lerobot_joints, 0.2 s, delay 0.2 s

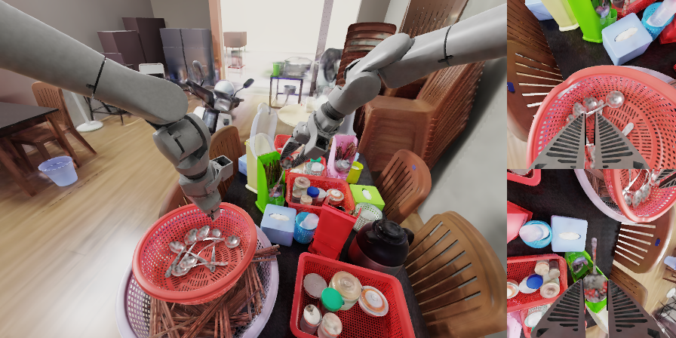R joints 75 -34 -141 -85 -6 31 24, 653 -93 350, 36 34 -87, 9 91 39, 41. L joints -77 38 140 -119 -133 39 34, 488 157 251, 29 1 -96, -62 -76 -19, 15. Base. Camera 53 25 746, 81 1 -58, 1 -100 1
{"right_j1.pos": 75.0, "right_j2.pos": -34.2, "right_j3.pos": -140.9, "right_j4.pos": -85.1, "right_j5.pos": -5.9, "right_j6.pos": 30.8, "right_j7.pos": 23.7, "right_grip.pos": 34, "left_j1.pos": -77.0, "left_j2.pos": 38.3, "left_j3.pos": 140.3, "left_j4.pos": -119.1, "left_j5.pos": -133.2, "left_j6.pos": 39.4, "left_j7.pos": 34.3, "left_grip.pos": 12, "forward.pos": 0.0, "left.pos": 0.0, "turn_left.pos": 0.0}

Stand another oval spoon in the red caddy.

{"right_j1.pos": 76.4, "right_j2.pos": -35.0, "right_j3.pos": -141.6, "right_j4.pos": -88.6, "right_j5.pos": -14.7, "right_j6.pos": 28.5, "right_j7.pos": 19.7, "right_grip.pos": 0, "left_j1.pos": -76.4, "left_j2.pos": 38.5, "left_j3.pos": 141.6, "left_j4.pos": -117.5, "left_j5.pos": -135.8, "left_j6.pos": 40.0, "left_j7.pos": 34.8, "left_grip.pos": 13, "forward.pos": -0.1, "left.pos": -0.2, "turn_left.pos": 0.0}
